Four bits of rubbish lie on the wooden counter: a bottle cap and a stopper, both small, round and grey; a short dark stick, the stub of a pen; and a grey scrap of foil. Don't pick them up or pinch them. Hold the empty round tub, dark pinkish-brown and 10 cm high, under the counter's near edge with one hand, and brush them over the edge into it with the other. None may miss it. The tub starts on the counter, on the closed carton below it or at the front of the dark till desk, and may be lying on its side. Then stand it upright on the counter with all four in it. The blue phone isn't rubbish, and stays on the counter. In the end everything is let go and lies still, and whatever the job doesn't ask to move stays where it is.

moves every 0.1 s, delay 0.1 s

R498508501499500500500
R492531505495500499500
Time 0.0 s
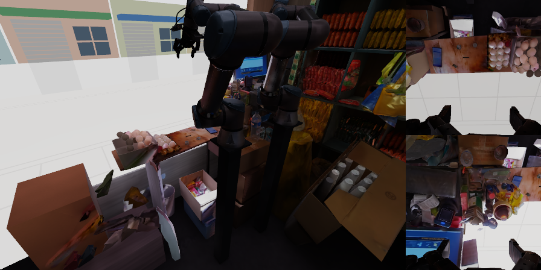C529 R593524621472587540418500443087 L470530538475590536416498446088

R481565507489501498500
R468607504482501496500
R454647493477502492500
R460625490481501493500
R453648470480502488500
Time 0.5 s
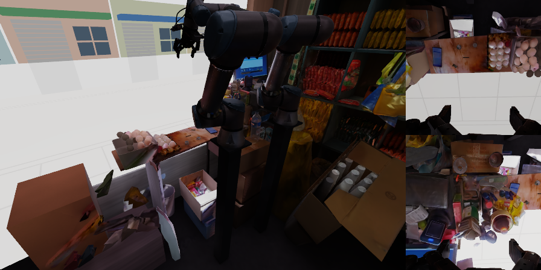C529 R587546622474592529417495444087 L470530538475590536416498446088

R465610472486501490500
R462634449484501486500
R472601457489501489500
R473624432488501484500
R482594444491501487500
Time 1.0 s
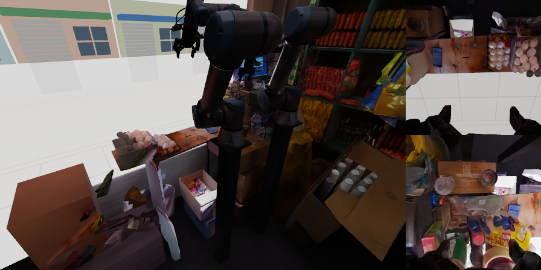C529 R575584612486598513416495446087 L470530538475590536416498446088

R488610422492500483500
R494582438494500487500
R502592421495499484500
R512591413497499482500
R513571429498499485500
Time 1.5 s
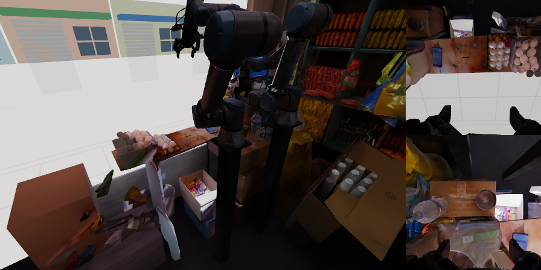C529 R571613592501600505416503446087 L470530538475590536416498446088

R519563431499499486500
R518546446500499489500
R514531462501499492500
R510519476501500495500
R506510488
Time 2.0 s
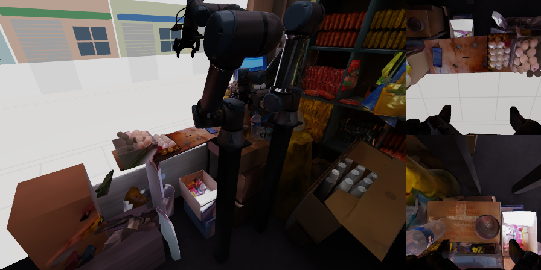C529 R576631573515599504418514445087 L470530538475590536416498446088

R503505494
R501502498
hold
hold
hold
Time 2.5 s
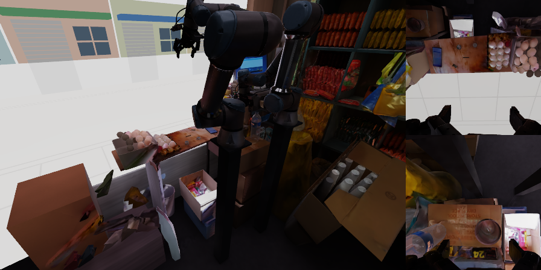C529 R577633571516599504418516446087 L470530538475590536416498446088

hold
R499501501
R496505504502502499500
R492510508505504499500
R486518513509507498500
R480526517513510498500
R475534519516513498500
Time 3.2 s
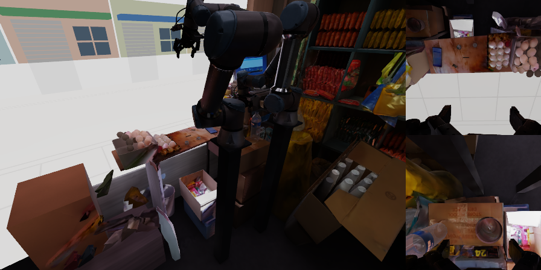C529 R575635572518598507416519449087 L470530538475590536416498446088

R470543518519516499500
R467550515522518500500
R466556511525519502500
R467561505526520505500
R470564499527520508500
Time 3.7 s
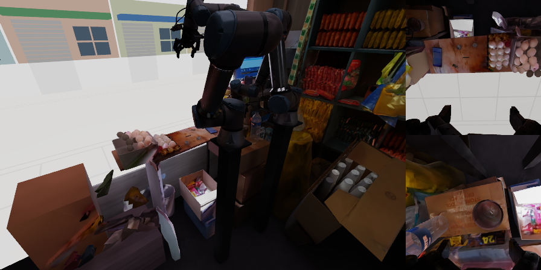C529 R567648577521595523410528468087 L470530538475590536416498446088

R475564493527519510500
R481562487526518513500
R487558483524517514500
R493552481522515514500
R497545482519513514500
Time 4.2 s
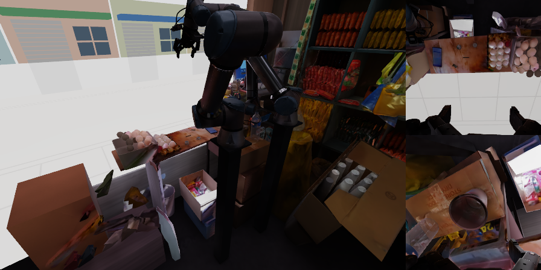C529 R560667575519588544403524494087 L470530538475590536416498446088

R500536484515511512500
R501526488511508509500
R502517492507505506500
R501509495504503504500
R500505498502501502500
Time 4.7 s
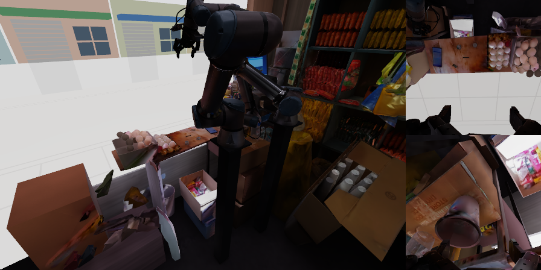C529 R559677571515582555401513507087 L470530538475590536416498446088

R500502499
hold
hold
hold
hold
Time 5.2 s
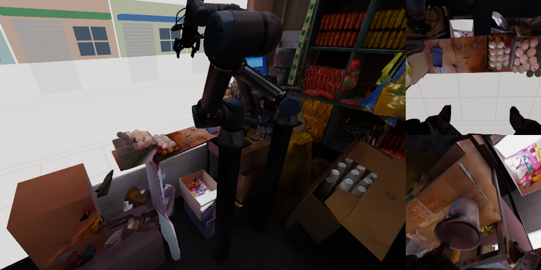C529 R560678570514581556401512508087 L470530538475590536416498446088

hold
R500504503500500500485
R501509506500500500485
R502513509500500500469
R502515512500500500469
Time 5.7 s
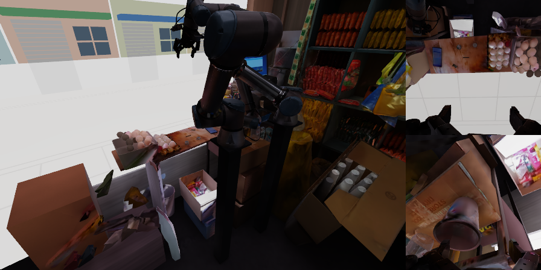C529 R559679571514581556401511508082 L470530538475590536416498446088

R502517512500500500464
R502517513500500500469
R503517513500500500471
R503517513500500500477
R503516512500500500487
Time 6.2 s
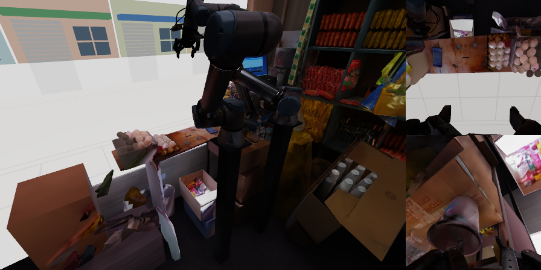C529 R560683574514581557401511508044 L470530538475590536416498446088

R503515510500500500492
R502513509
R502512508
R502509506
R501506504
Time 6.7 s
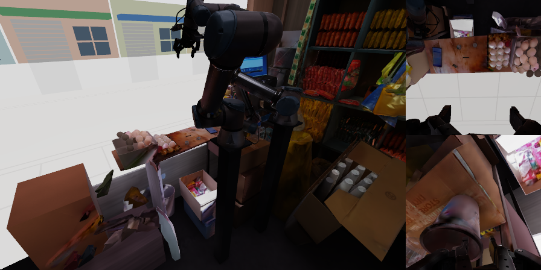C529 R561688577514581557401511508033 L470530538475590536416498446088

R501504502500500500466 L500500500500500500460
R500502501500500500466 L500500500500500500460
R500501501500500500466 L500500500500500500460
hold
R500500500500500500478 L500500500500500500460
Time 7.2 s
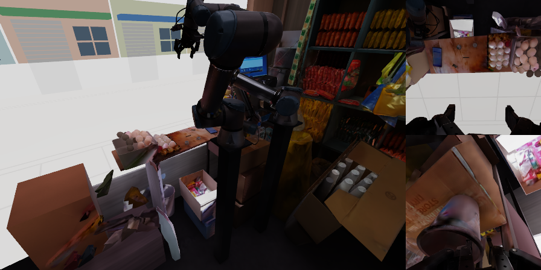C529 R561689578514581557401511508016 L470530538475590536416498446069

R500500500500500500489 L500500500500500500460
R500500500500500500490 L500500500500500500460
R500500500500500500490 L500500500500500500460
L500500500500500500460
L500500500500500500473
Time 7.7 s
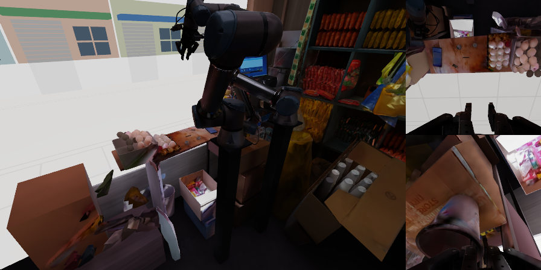C529 R561689578514581557401511508010 L470530538475590536416498446021

L500500500500500500487
L500500500500500500493
hold
hold
hold
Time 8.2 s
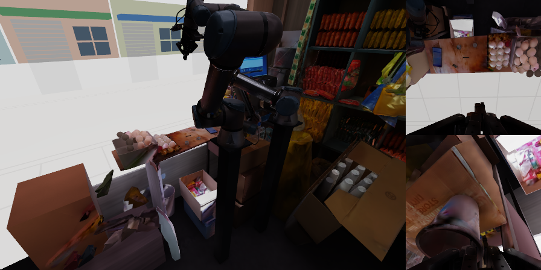C529 R561689578514581557401511508010 L470530538475590536416498446001

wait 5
R500496500
R500492500
R500490500
R500488500
R500488500
R500488500
R500489500
R501489500
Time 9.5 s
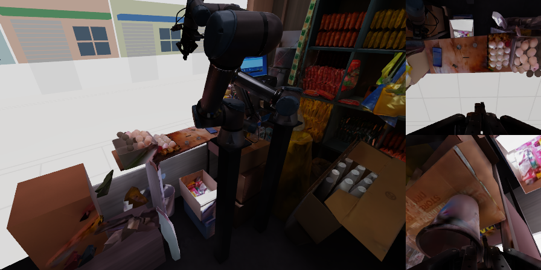C529 R561686578514581557401511508010 L470530538475590536416498446001

R501490500
R501491500
R500492500
R500492500
R500493500
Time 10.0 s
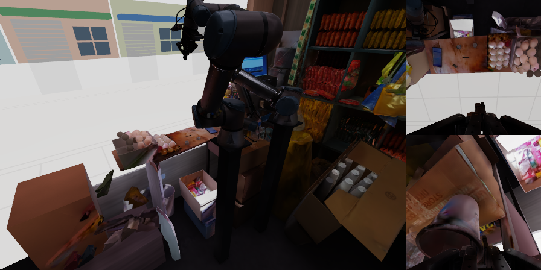C529 R561683578514581557401511508010 L470530538475590536416498446001

R500494500
R500494500
R500495500
R500495500
R500495500
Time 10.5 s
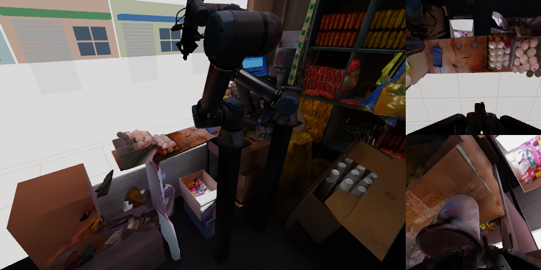C529 R561682578514581557401511508010 L470530538475590536416498446001

R500495500
R500495500
R500495500
R501495500
R501495500
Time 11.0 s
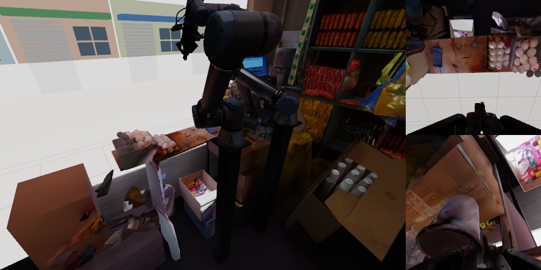C529 R561680578514581557401511508010 L470530538475590536416498446001

R501495500
R500496500
R500497499
hold
hold
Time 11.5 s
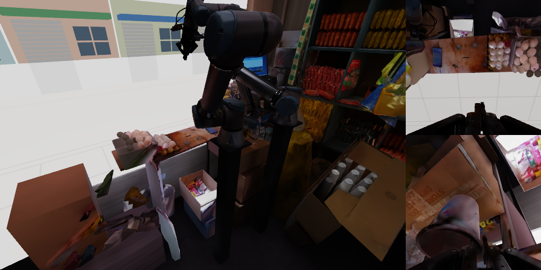C529 R561679578514581557401511508010 L470530538475590536416498446001

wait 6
R498501499498499500490
R494503494495494499490
R487506487491487499490
R478509478487478498490
R470510469483470499490
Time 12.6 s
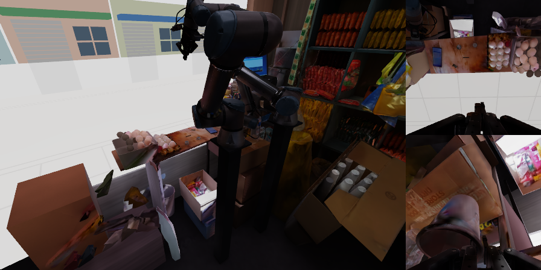C529 R560680577512583554401512503010 L470530538475590536416498446001

R462509462481463500490
R457506456480457501490
R454503452481454502490
R455499452483454504490
R458496454486456505490
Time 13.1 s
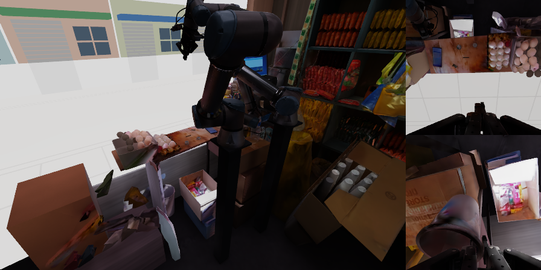C529 R549682565494592538407509463010 L470530538475590536416498446001

R464494460489462506490
R473494469492471505490
R482495480495481504490
R489497489498489502490
R494498494499494501490
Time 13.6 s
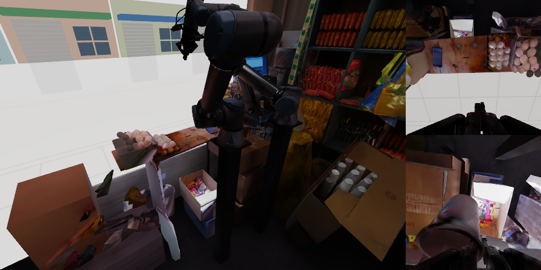C529 R539681554479595523426500433010 L470530538475590536416498446001

R497499498500497501490
R498499499
hold
hold
hold
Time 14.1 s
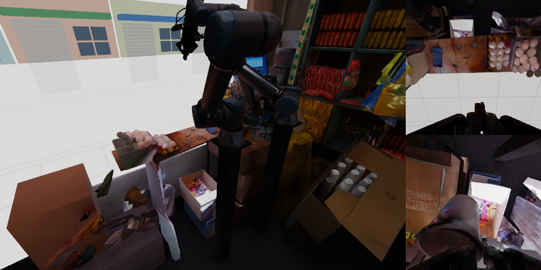C529 R538680553477595522429499430010 L470530538475590536416498446001

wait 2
R500502499499500499490
R499503498499497499490
R496506495498493499490
R493509492497487500490
R489513489496482501490
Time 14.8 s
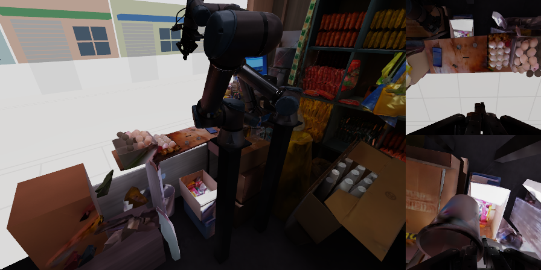C529 R538681553477595520431498428010 L470530538475590536416498446001

R487516485494477502490
R483518482494472503490
R481520479493468504490
R479520477493465506490
R478520475494462508490
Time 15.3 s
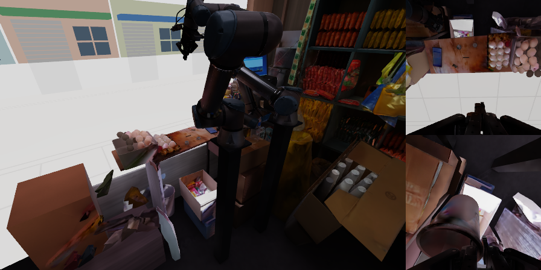C529 R534686548472596508450493413010 L470530538475590536416498446001

R477519474494460511490
R477517473495458513490
R476514474496458516490
R476511474497458518490
R477508475498459520490
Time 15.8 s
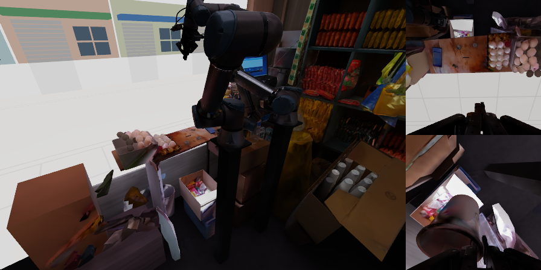C529 R528692540462592488491484402010 L470530538475590536416498446001

R477506476499461522490
R479503478500463523490
R480501480501466524490
R482499483502470524490
R484498485502473523490
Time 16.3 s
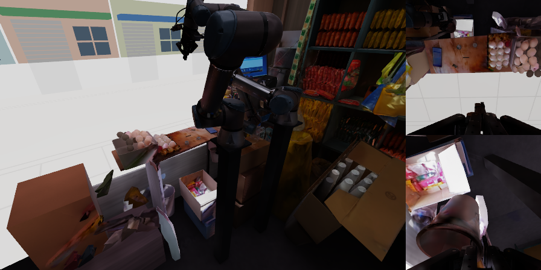C529 R521693533451582469534485407010 L470530538475590536416498446001

R486497488503477521490
R489496490503481518490
R491496493503485515490
R493497495502489511490
R495498497501493507490
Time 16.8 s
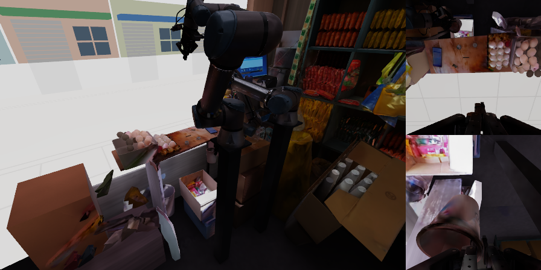C529 R517693529444572459556497417010 L470530538475590536416498446001

R497499499501496504490
R498500499500498502490
hold
hold
hold
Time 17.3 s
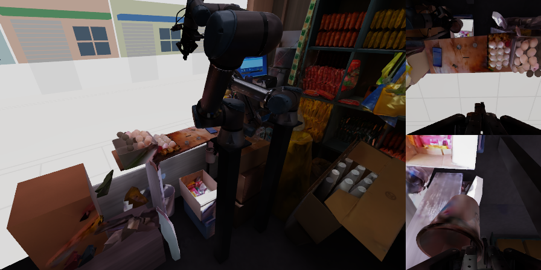C529 R517692528442569457560500420010 L470530538475590536416498446001

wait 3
L499502504
L498509514498500498500
L495521529496500496500
L493536547494501493500
L489553563492501490500
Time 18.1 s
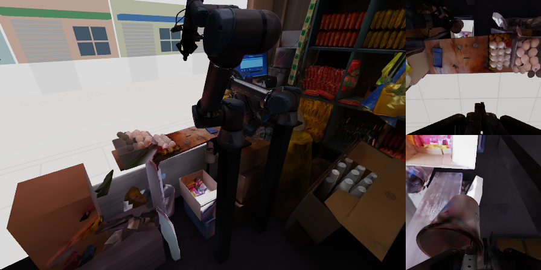C529 R516692528442569457560500420010 L470532541476591535415498447001

L485572576490501488500
L482591584489501485500
L485576566491500488500
L484590566491500487500
L484604564490499486500
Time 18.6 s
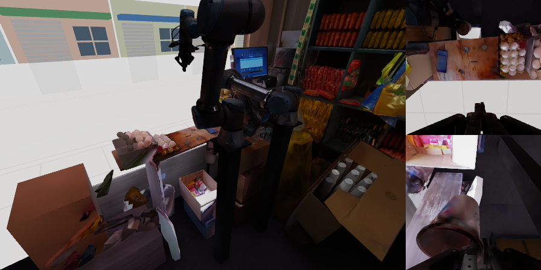C529 R516692528442569457560500420010 L466553562488596526415504447001

L483622564489499484500
L486601549491499487500
L487609543492499486500
L488613536492499486500
L490619531492498485500
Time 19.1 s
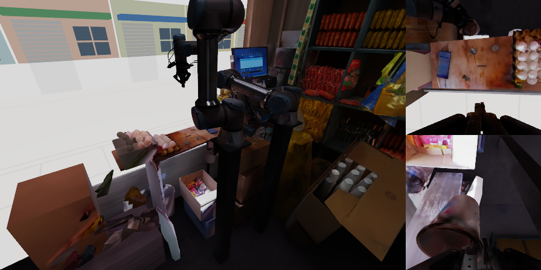C529 R516692528442569457560500420010 L461584579502599516417511446001

L492617525492498486500
L494603517493498488500
L496579511495498491500
L498552506497499494500
L498531503499499496500
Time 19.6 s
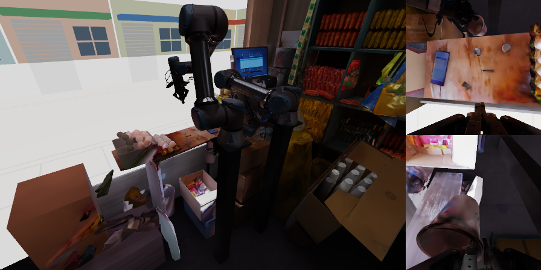C529 R516692528442569457560500420010 L459615586515598509419517443001

L499516501
L499508500
L499504500
L500502500
hold
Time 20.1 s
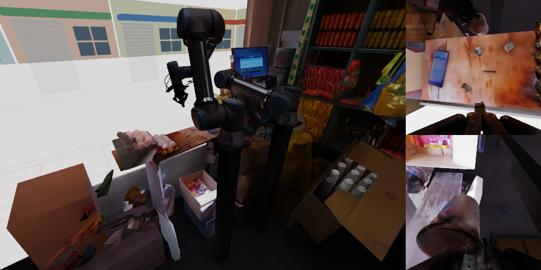C529 R516692528442569457560500420010 L459621587517598509420519443001

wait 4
R499503504500500502490
R497506507501500503490
R497506508
R496508509
R495507510500499502490
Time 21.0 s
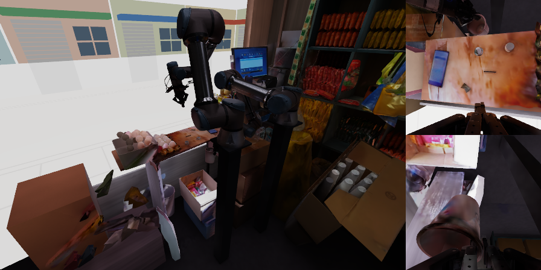C529 R516693529441568457560502420010 L459621587517598509420519443001

R495507510
R495507510500499502490
R495506510
R495505509
R495505509
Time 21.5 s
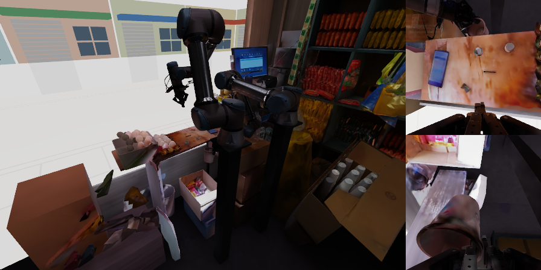C529 R514695532440567457561503421010 L459621586517598509420519443001

R496504508
R496503507
R496503507
R496502507
R496501507
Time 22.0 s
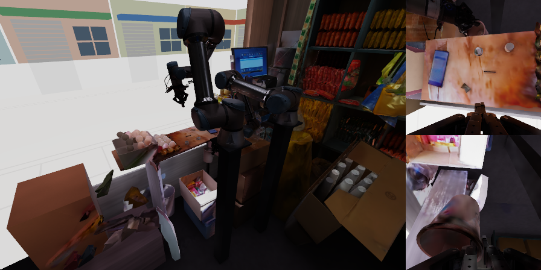C529 R513696534440567456561503421010 L459621586517598509420519443001

R496501506
R497501505
R497501504
R497501504
R497501504
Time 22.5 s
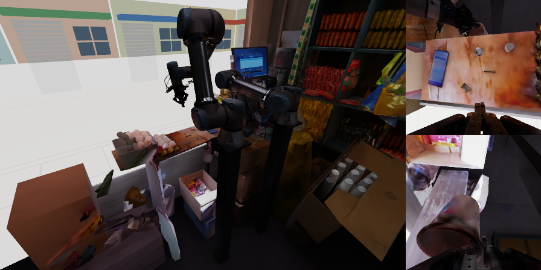C529 R512696536440567457561503421010 L459621587517598509420519443001

R497501504
R497500505
R497500505
R497500505
R497501504
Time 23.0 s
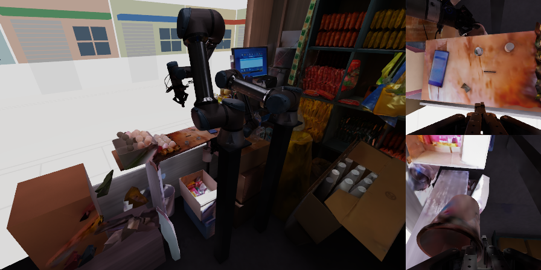C529 R511696537440567457561503421010 L459621587517598509420519443001

R497501504
R497501504
R498501503
R499500503
R499500502
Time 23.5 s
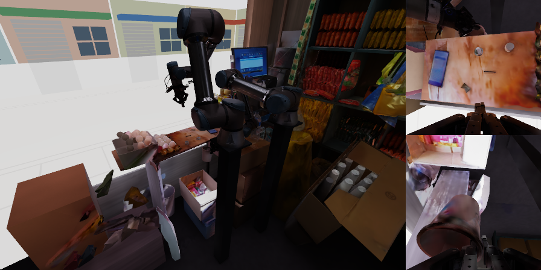C529 R510696538440567457561503421010 L459621587517598509420519443001

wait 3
L501503500500502501500
L504513499500507502500
L509527498500514503500
L515545496501523505500
L521560493501532506500
L527572489502540508500
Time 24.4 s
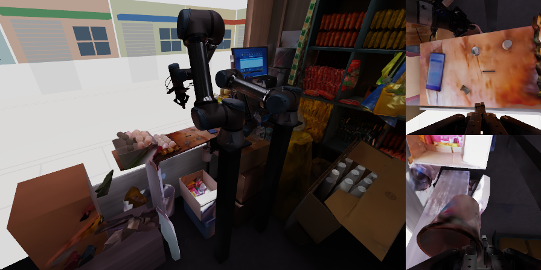C529 R510696538440567457561504421010 L461626587516598508414518451001

L531580483502546509500
L535584477501551509500
L536584471501554510500
L536581467500554510500
L534574464500553509500
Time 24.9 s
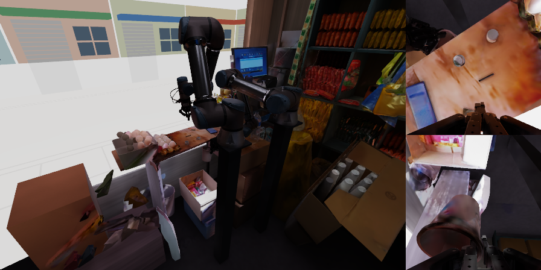C529 R510696538440567457561504421010 L470649582509599504401510497001

L531565463499550508500
L527554464499544507500
L522542468499537506500
L516530475499527505500
L510519483499518503500
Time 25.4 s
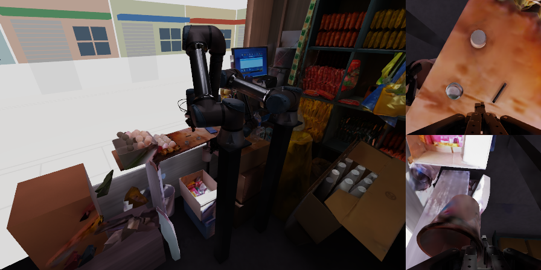C529 R510696538440567457561504421010 L479668572502600501410502544001

L506511489499510502500
L503506494499505501500
L502503496
L501502497
L500502498
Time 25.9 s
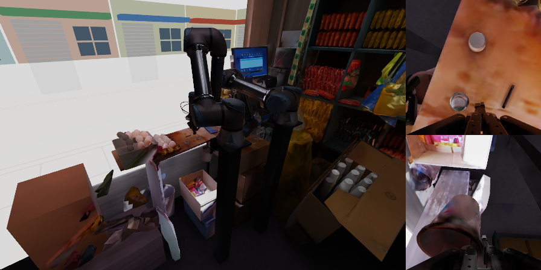C529 R510696538440567457561504421010 L481671569500600500416500555001

L500501498
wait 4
L500505500
L500511500
L500516500
L501519501
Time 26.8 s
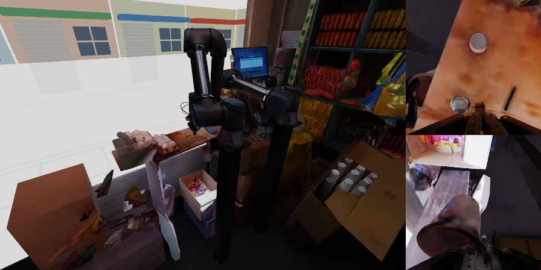C529 R510696538440567457561504421010 L481673568500600499416500555001

L504517498
L508514496
L512509493
L515506490
L517503489
